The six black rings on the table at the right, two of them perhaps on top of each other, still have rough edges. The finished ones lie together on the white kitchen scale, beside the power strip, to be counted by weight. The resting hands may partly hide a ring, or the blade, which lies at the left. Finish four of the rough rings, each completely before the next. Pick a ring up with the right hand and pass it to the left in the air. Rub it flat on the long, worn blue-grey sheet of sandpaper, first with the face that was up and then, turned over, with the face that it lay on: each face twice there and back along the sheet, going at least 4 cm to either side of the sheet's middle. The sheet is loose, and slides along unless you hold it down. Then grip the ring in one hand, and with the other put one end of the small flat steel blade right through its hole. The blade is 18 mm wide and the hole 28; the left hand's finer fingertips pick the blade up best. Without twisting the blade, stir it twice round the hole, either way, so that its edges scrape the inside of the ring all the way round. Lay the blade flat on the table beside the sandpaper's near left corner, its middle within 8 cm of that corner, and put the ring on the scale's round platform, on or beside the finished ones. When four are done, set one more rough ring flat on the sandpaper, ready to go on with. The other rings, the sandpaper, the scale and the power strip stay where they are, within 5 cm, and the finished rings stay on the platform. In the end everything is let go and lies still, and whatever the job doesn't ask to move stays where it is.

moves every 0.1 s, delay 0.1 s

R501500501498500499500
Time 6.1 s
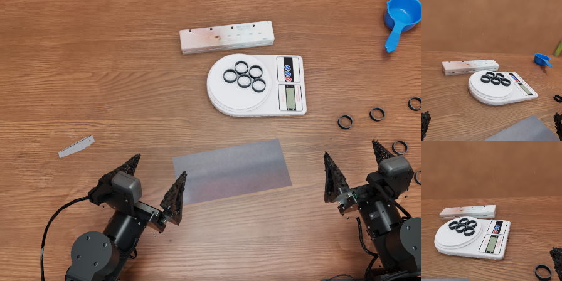C571 R559678310472508596596512527088 L477678301544507590588477459089

R502499501495501499500
R503498504488502497500
R506488506486503496500
R508478512482504494491
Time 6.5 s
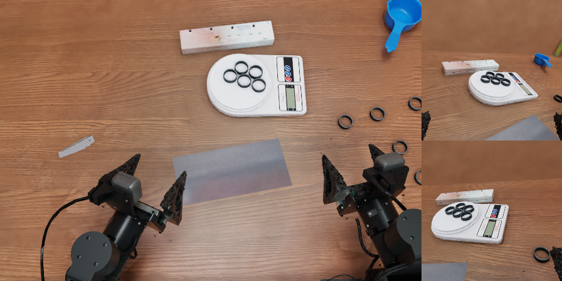C571 R560683311473524593596515523088 L477678301544507590588477459089

R511479516479505492491
R512482523476505490491
R513485528476505490495
R514489533476504490492
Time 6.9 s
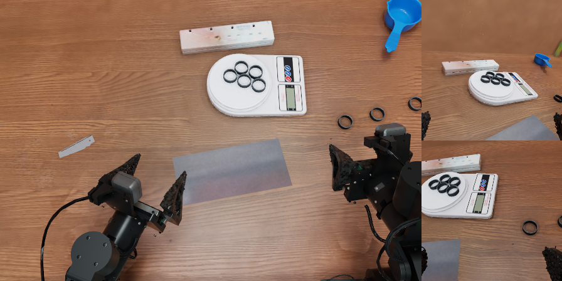C571 R563683315481558579598514514075 L477678301544507590588477459089

R515494535476504490494
R516500537476503490492
R516506538475502490495
R517512540475501491493
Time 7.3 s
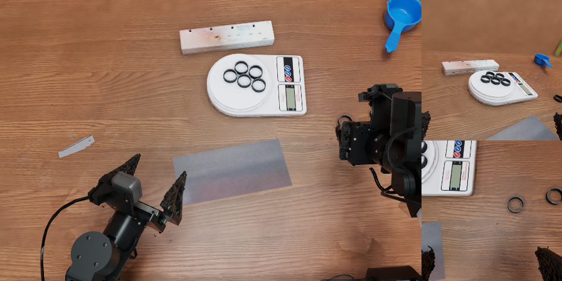C571 R567688322489583555599510506066 L477678301544507590588477459089

R518518540475500492495
R519527537475500493492
R519533535475499493494
R517536529478498494494
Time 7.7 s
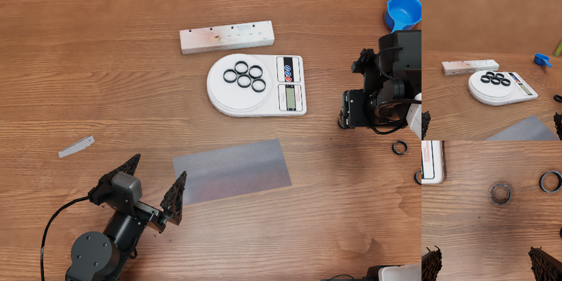C571 R571698331495598521600505502056 L477678301544507590588477459089

R516538525481498495500
R512529518490498497500
R508522514497498498500
R505508510501498498500
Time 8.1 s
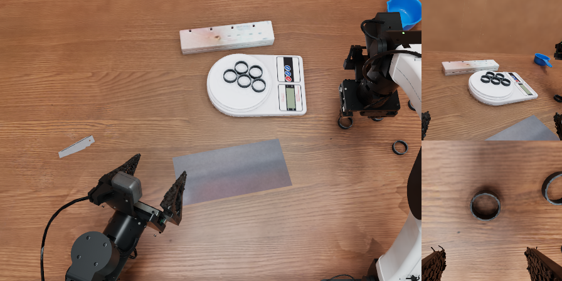C571 R575713336498600497600502501052 L477678301544507590588477459089

R504502510502498498500
R504501508
R503501508
R503501508
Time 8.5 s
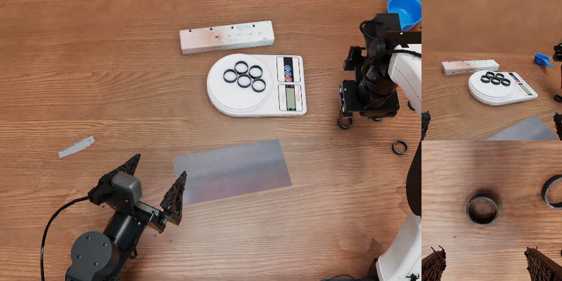C571 R576713336499600497600501502052 L477678301544507590588477459089

R503501508
R502500508
R502498506
R501498504
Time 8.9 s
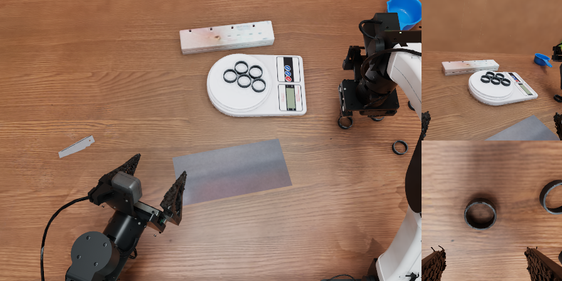C571 R576714337500600497600500503052 L477678301544507590588477459089

R501499502
hold
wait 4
R498507500
R496513501
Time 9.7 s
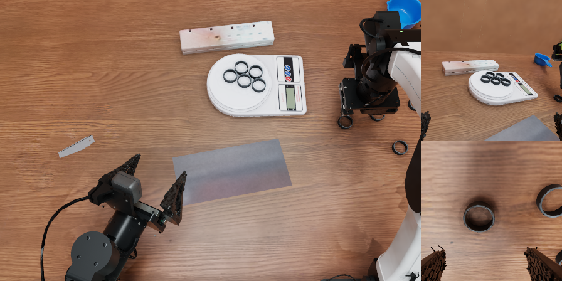C571 R576714339500600499600500503052 L477678301544507590588477459089

R494523498
R492531493
R494533487495501501500
R494531484495501501500
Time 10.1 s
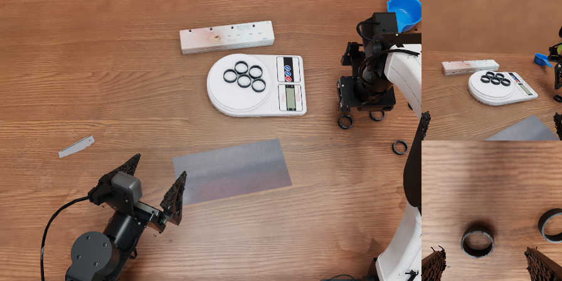C571 R576719342500600503600500503052 L477678301544507590588477459089

R494520485495501500500
R494512486496501500500
R494508487496501501500
R494507487496500501500
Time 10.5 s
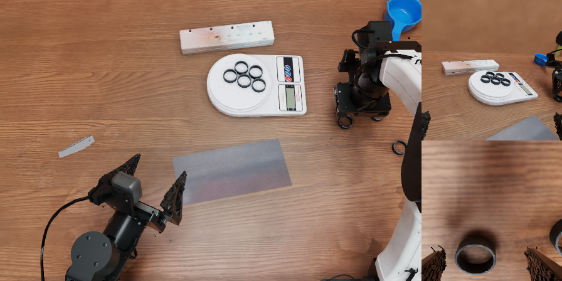C571 R576723341500600502600500503052 L477678301544507590588477459089

R494507487496500500500
R494507488496500500500
R495505490497501500500
R498503494
R500501496
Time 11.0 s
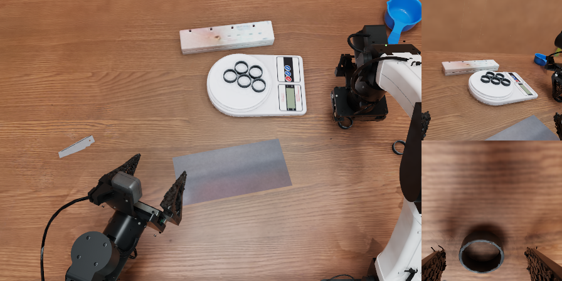C571 R575725339500600499600500503052 L477678301544507590588477459089

hold
hold
hold
R499500500500500500460
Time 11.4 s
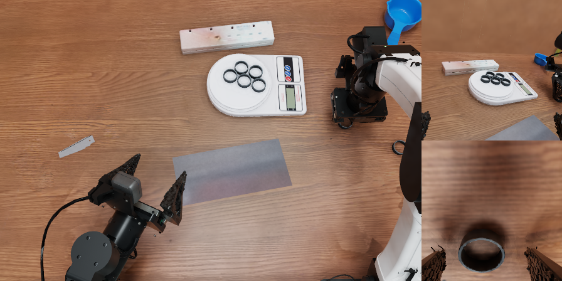C571 R575725339500600499600500502052 L477678301544507590588477459089

R500500500500499500460
R500500500500499500469
R500500500500499500470
R500500500500500500470
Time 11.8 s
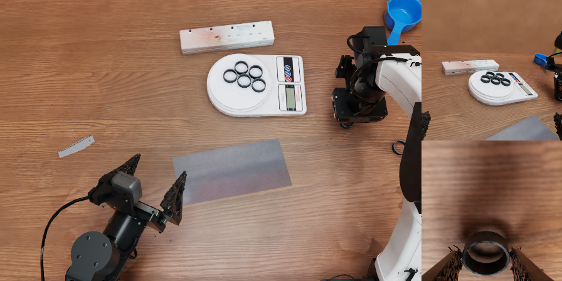C571 R575725339500600499600500502031 L477678301544507590588477459089

R500500500500500500470
R500492500 L501498500500501500500
R500484500 L503496500500502500500
R495473502504502503490 L508491500500505501500
R491462508510505506490 L512485500501508501500
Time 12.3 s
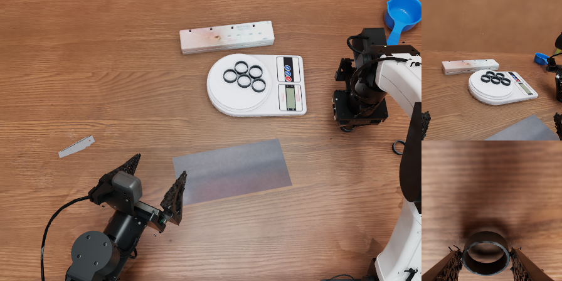C571 R575725335500600494600500502031 L477679301544509589588477458089

R481458511518510512490 L518474501503512500500
R473461507522515518490 L521462501506515500500
R465469501521517525490 L526455504507519500493
R461473496519518529490 L530454507507522501493
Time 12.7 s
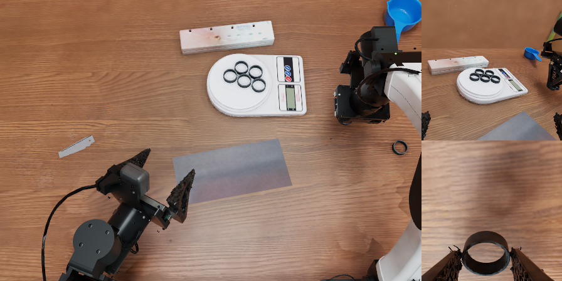C571 R569716338489598516599513492031 L483675303554509584583478449086

R458473495517517533490 L533457510507525501494
R456471495515515536490 L534460512508526501500
R454469495513511538490 L533466514508527501495
R453469493511509540490 L531470515508527502500
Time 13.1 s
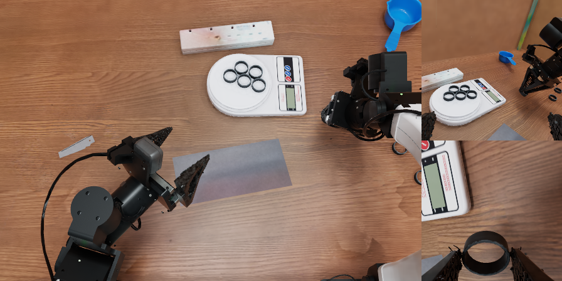C571 R559711337468587537590540484031 L491667308569507572572480433080

R452468491508504542490 L527477517509527501495
R451467488506501543490 L524482518510527501500
R449466487503495543490 L520491519510528501495
R448466484501491542490 L517497519509528501500
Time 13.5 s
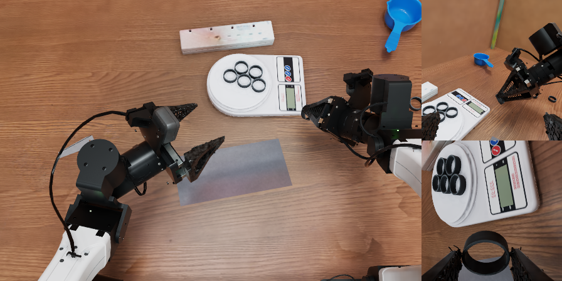C571 R545704337438559552564576489031 L499664317586505551551485416072

R447466482498486541490 L513507518509528501495
R448472479494481539490 L509512516510527500500
R449479476488475535490 L504520512510526500500
R450481474486471532490 L500525510508525500500
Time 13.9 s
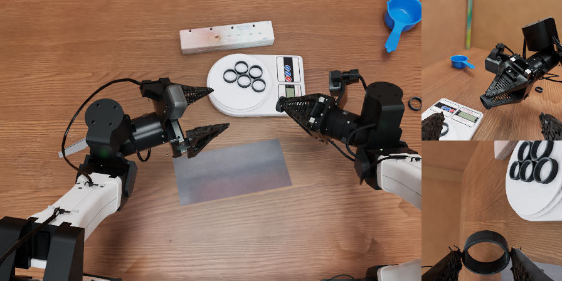C571 R529692336414524545530595506031 L503671325596502529529491405068

R452480475485468526490 L497525505507523500495
R454479477484466520490 L495524503508520500495
R463478484487470513490 L498517500507516500500
R471480487490474508490 L502513500507513500500
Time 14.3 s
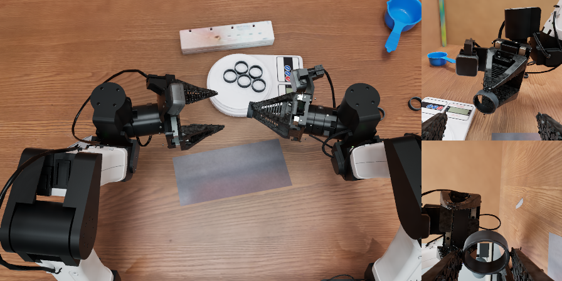C571 R513686330401504514504600504031 L502682327599502511511493401064

R483487491492483504490 L507504501507509499500
R490492494495489502490 L511500502506506499500
R496494498497494501490 L512498502502504500500
R498494501500496500490 L513497502501503500500
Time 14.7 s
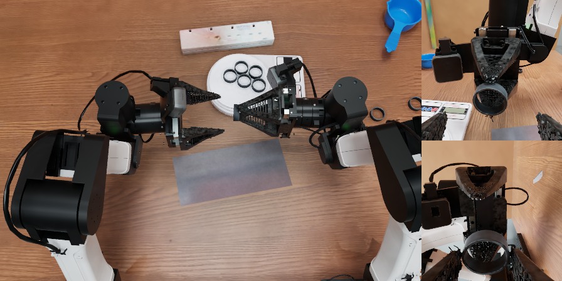C571 R509684327400501501500600497031 L504684327600501505505496400064

R498494502502497500490 L509495504503502500500
R498494503503498501490 L505494506504501499500
R499492503505498501490 L503495507504500499500
R499495503503498501490 L503496506
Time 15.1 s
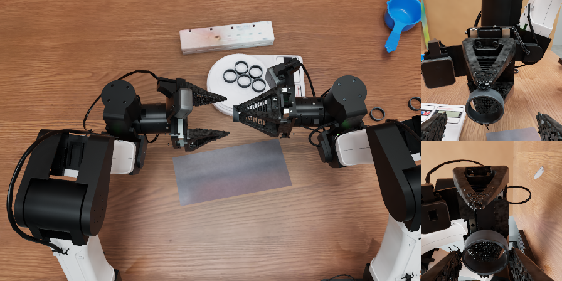C571 R509684328400500500500600497031 L506683326600501503503498400064

L503498506
L503497505
L502498504
L501499503
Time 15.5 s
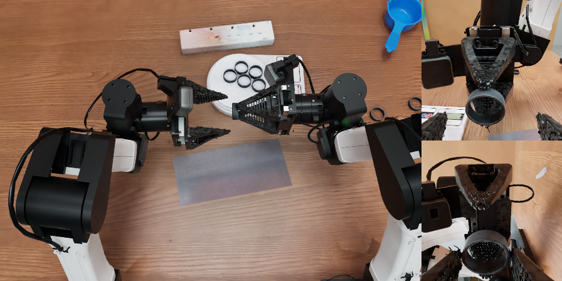C571 R509683328400500498500600498031 L506683327600500503503499400064

hold
hold
hold
hold
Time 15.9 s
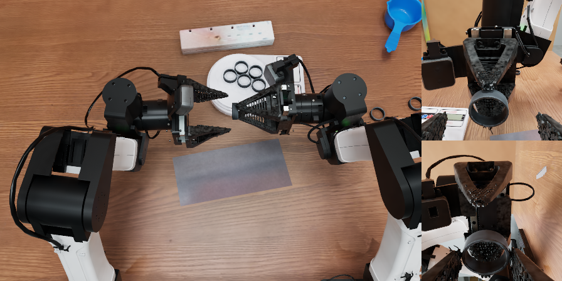C571 R509683328400500498500600498031 L506683328600500503503499400064

L504501501
L508502502
L510503502
L511503503
L506501503
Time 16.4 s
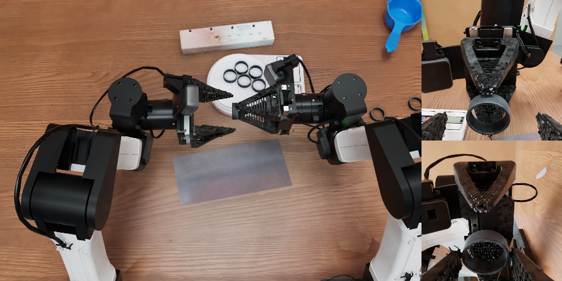C571 R509683328400500498500600498031 L510684328600500502502499400064

L503500503
L500500502
hold
hold
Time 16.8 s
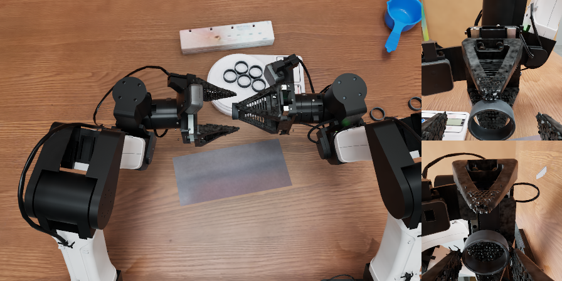C571 R509683328400500498500600498031 L510684329600500503503499400064

hold
L500500500500500500460
L500500500500500500460
L500500500500500500460
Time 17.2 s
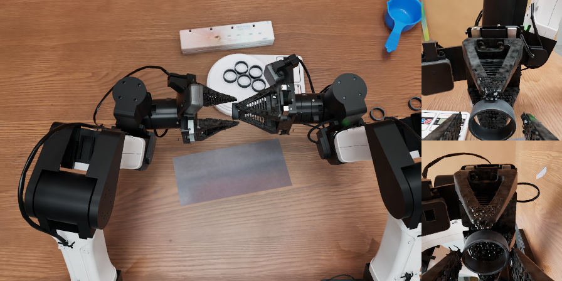C571 R509683328400500498500600498031 L510684329600500503503499400031

L500500500500500500470
L500500500500500500471
L500500500500500500471
R500500500500500500520
R500500500500500500520
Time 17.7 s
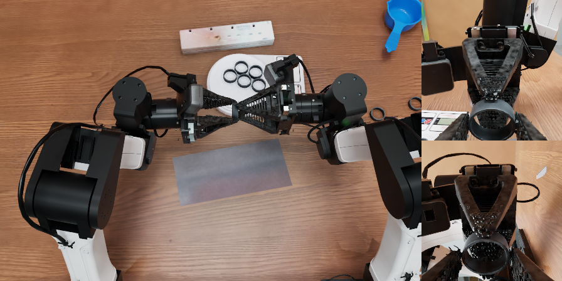C571 R509683328400500498500600498032 L510684329600500503503499400031

R500500500500500500517
hold
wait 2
R505500500 L493501499499500501490
R511500500 L486502499497499501490
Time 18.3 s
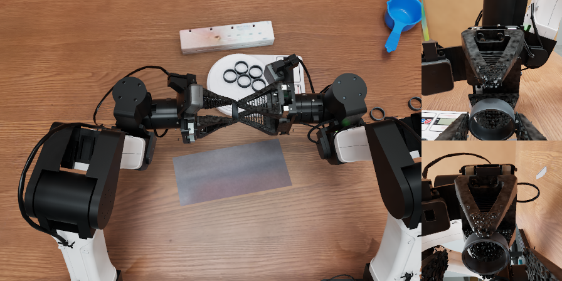C571 R509683328400500498500600499049 L510684329600500503503497400031

R519510494499505497493 L483504497491495502490
R526521490497510495493 L482505495485491503490
R530531479502514490484 L484507491479487504490
R531530476509517486487 L487506492477484506490
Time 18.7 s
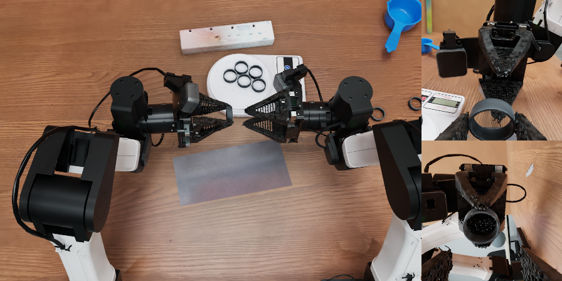C571 R514690326400504503504599486040 L507688328600505508509481402031

R532532475516514480481 L487509494474481509490
R533537477518511475487 L487510495474480511490
R532538479520504472485 L488510496476480514490
R531538480519498471490 L489512495475480516490
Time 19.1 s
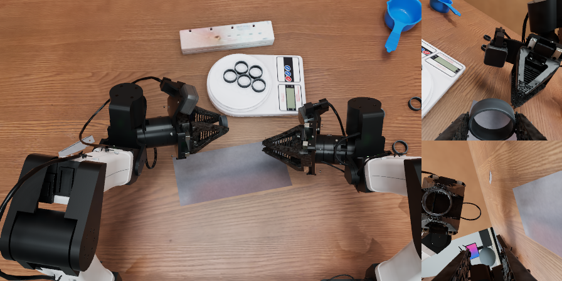C571 R524703316405526515522594475016 L504693326596521521529451418031

R526532485518493475492 L490514495477481518490
R522525492518490480500 L490513496478482520490
R515517501517491486496 L490510500480483522490
R511517501513492491500 L490506504483483524490
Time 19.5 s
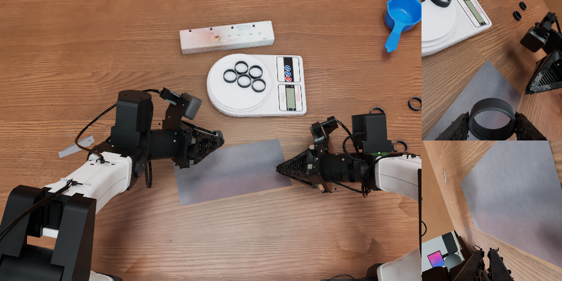C571 R532715309413549512547587484000 L501703320581554523557435450031

R507519498507495494500 L490505505485484526490
R505519497504497497500 L489506504485484527490
R503517498503498498500 L488508504486485529490
R502517496 L487511504487486531490
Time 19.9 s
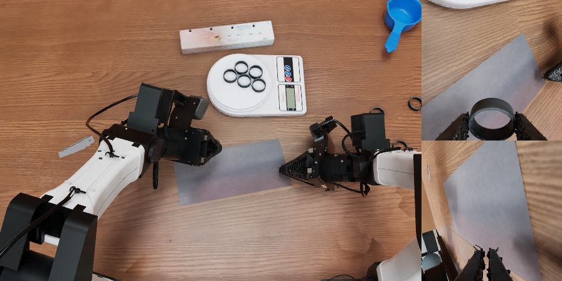C571 R534721310415552512551585491000 L499706318558580516580447471031

R507518494499501496500 L486517503487487534490
R511519491497502492500 L484519501488488536490
R518526488495503487500 L484518502491490534490
R524534487494505482500 L485518503493492533490
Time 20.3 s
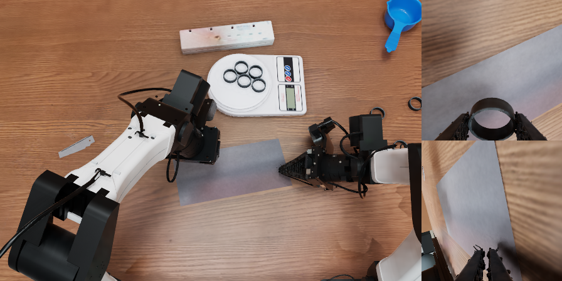C571 R534723310416552512552585492000 L497712316524597504596476485031

R530541486492506477500 L486518503496493526490
R535549484491508473500 L489518504498494519490
R537551484491508471500 L490515503500495512490
R539554482489509470500 L493514503501497506490
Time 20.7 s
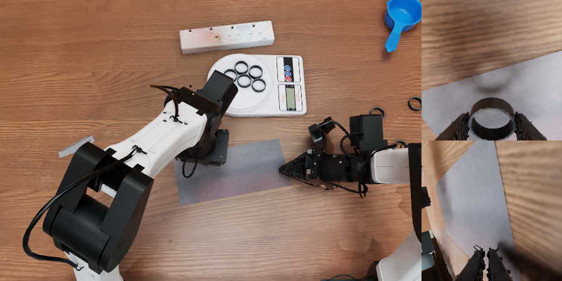C571 R534723310416552512552585493000 L495719316502600498599498489031

R539553482489509470500 L496508502501498503490
R539553482489509470500 L496505499
R539553482489509470500 L496503497
R539553482489509470500 L496503496
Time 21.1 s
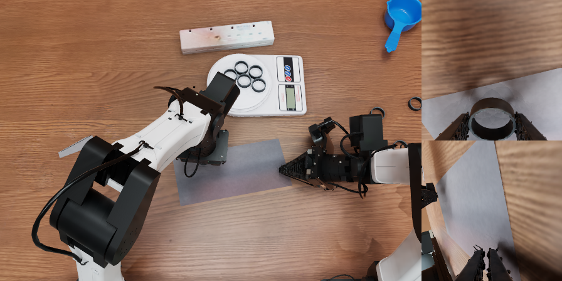C571 R534723310416552512552585493000 L494720317500600499599500490031

R539553482489509470500 L497503496
R539553482489509470500 L497503496
R539553482489509470500 L497503496
R539553482489509470500 L497503496
R539553482489509470500 L497503496
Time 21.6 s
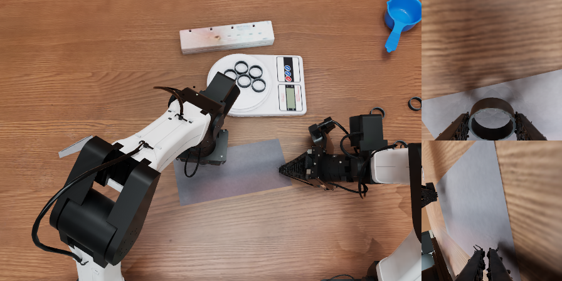C571 R534723310416552512552585493000 L494721317500600499600500491031

R539553482489509470500 L498502497
R539553482489509470500 L499501498
R539553482489509470500
R539553482489509470500
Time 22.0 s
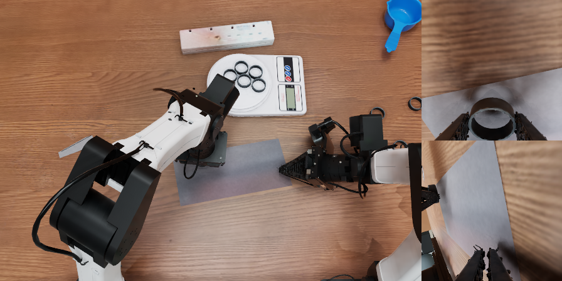C571 R534723310416552512552585493000 L493721316499600499600501491031

R539553482489509470500
R539553482489509470500
R539553482489509470500 L500501501
R539553482489509470500 L500502500
R539553482489509470500 L500504500
R539553482489509470500 L500505499
R539553482489509470500 L500505500
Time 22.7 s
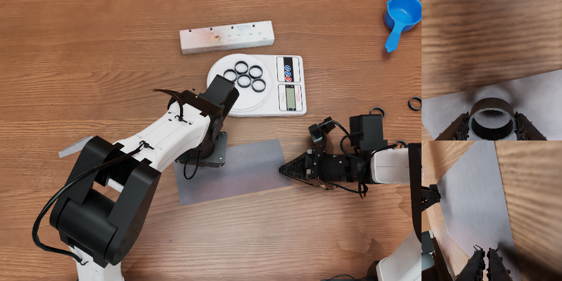C571 R534723310416552512552585493000 L493722316499600499600500491031

R539553482489509470500 L499506499
R539553482489509470500 L499506499
R539553482489509470500 L499506499
R539553482489509470500 L499506499
